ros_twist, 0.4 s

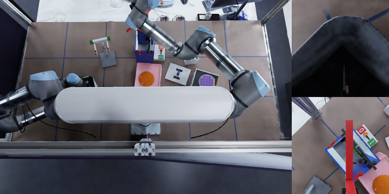R 648 33 535, -1 0 -100, -68 -73 1, 14. L 247 496 141, 0 0 -100, -88 48 0, 5. Camera -141 -15 1607, 21 1 -98, -1 -100 -1

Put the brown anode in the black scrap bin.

right_twist: {linear: {x: 0.000, y: 0.000, z: 0.000}, angular: {x: 0.00, y: 0.00, z: 0.00}}
right_gripper: {position: 0.000}
left_twist: {linear: {x: -0.001, y: 0.000, z: 0.000}, angular: {x: 0.00, y: 0.00, z: 0.00}}
left_gripper: {position: 0.005}
